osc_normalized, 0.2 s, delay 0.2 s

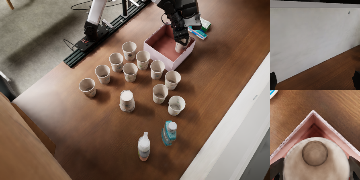R 402 14 109, 33 25 -91, 67 -74 4, 71. L 465 301 294, 81 -59 0, -59 -81 1, 91. Camera 665 -661 871, -30 35 -89, 76 65 0

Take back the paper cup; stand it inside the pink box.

[0.004, 0.004, -0.017, 0.000, 0.000, 0.000, -0.37, 0.004, 0.000, 0.001, 0.000, 0.000, 0.000, -0.92]
